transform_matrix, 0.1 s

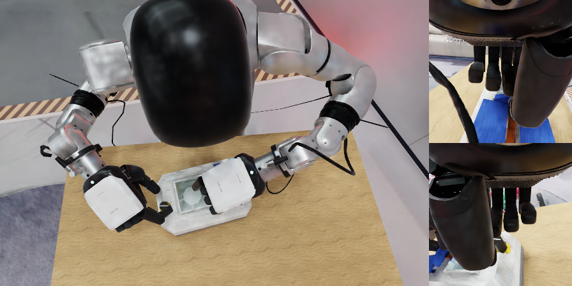R 159 -111 291, -18 55 -82, 92 38 5, 40, tips 4 86 208, -10 176 199, -14 78 131, -32 80 122, -51 87 115. L 144 18 286, -48 -10 -87, -14 99 -4, 9, tips -58 -104 196, -69 -155 184, -50 -79 119, -66 -79 108, -83 -84 96. Camera 295 -6 895, -39 5 -92, 13 99 0
right matrix: -0.341 0.923 -0.181 0.159 0.746 0.382 0.545 -0.111 0.573 0.050 -0.818 0.291; gripper: 0.040; thumb: 0.004 0.086 0.208; index: -0.010 0.176 0.199; middle: -0.014 0.078 0.131; ring: -0.032 0.080 0.122; little: -0.051 0.087 0.115
left matrix: -0.865 -0.145 -0.480 0.144 -0.108 0.989 -0.103 0.018 0.489 -0.037 -0.871 0.286; gripper: 0.009; thumb: -0.058 -0.104 0.196; index: -0.069 -0.155 0.184; middle: -0.050 -0.079 0.119; ring: -0.066 -0.079 0.108; little: -0.083 -0.084 0.096

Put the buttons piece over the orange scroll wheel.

right matrix: -0.341 0.922 -0.181 0.159 0.746 0.383 0.545 -0.111 0.572 0.051 -0.819 0.291; gripper: 0.046; index: -0.010 0.175 0.199
left matrix: -0.865 -0.146 -0.481 0.143 -0.112 0.989 -0.098 0.020 0.490 -0.031 -0.871 0.284; gripper: 0.000
